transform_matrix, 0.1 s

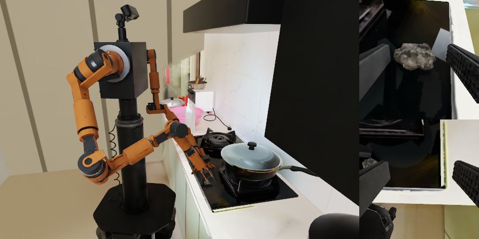R 473 -322 117, 53 18 -83, 33 -95 1, 71. L 465 -200 12, 39 -74 -55, -89 -46 0, 67. Camera 414 -1153 703, -10 93 -34, 99 10 0
right matrix: 0.784 0.327 0.527 0.473 0.275 -0.945 0.177 -0.322 0.556 0.006 -0.831 0.117; gripper: 0.071
left matrix: 0.250 -0.887 0.387 0.465 -0.486 -0.461 -0.742 -0.200 0.837 -0.002 -0.547 0.012; gripper: 0.067

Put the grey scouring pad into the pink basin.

right gripper: 0.073
left matrix: 0.251 -0.887 0.387 0.466 -0.486 -0.461 -0.743 -0.201 0.837 -0.002 -0.547 0.013; gripper: 0.026
